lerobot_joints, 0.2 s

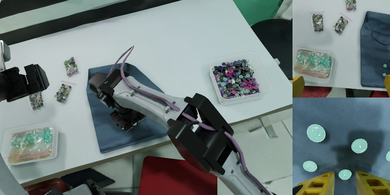R joints 55 135 116 -72 0 16, 256 142 35, -1 -2 -100, 64 -77 1, 24. L joints 34 77 98 -84 5 10, 239 372 304, 43 19 -88, 38 -92 -1, 94. Camera 3 -3 725, 45 14 -88, 6 -99 -12
{"right_j1.pos": 55.3, "right_j2.pos": 135.1, "right_j3.pos": 115.5, "right_j4.pos": -71.8, "right_j5.pos": 0.2, "right_j6.pos": 15.6, "right_grip.pos": 25, "left_j1.pos": 33.9, "left_j2.pos": 76.9, "left_j3.pos": 98.1, "left_j4.pos": -83.6, "left_j5.pos": 5.2, "left_j6.pos": 10.4, "left_grip.pos": 100}

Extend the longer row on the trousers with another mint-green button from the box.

{"right_j1.pos": 55.1, "right_j2.pos": 134.0, "right_j3.pos": 121.2, "right_j4.pos": -78.5, "right_j5.pos": 0.5, "right_j6.pos": 15.2, "right_grip.pos": 30, "left_j1.pos": 33.9, "left_j2.pos": 76.9, "left_j3.pos": 98.1, "left_j4.pos": -83.6, "left_j5.pos": 5.2, "left_j6.pos": 10.4, "left_grip.pos": 100}
